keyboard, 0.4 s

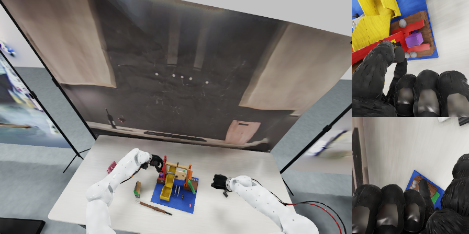R 310 1096 463, 25 96 8, 79 -16 -59, 53, tips -17 -108 188, -18 -178 187, -4 -125 121, 9 -127 110, 20 -126 101. L -98 1142 583, 57 58 -58, 19 60 78, 15, tips 9 124 183, 0 161 181, 1 125 124, 13 124 111, 23 124 101. Camera 1274, 1 71 71, 100 -1 0

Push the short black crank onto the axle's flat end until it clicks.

R> d26 f37 e8 j6 x2 L> x15
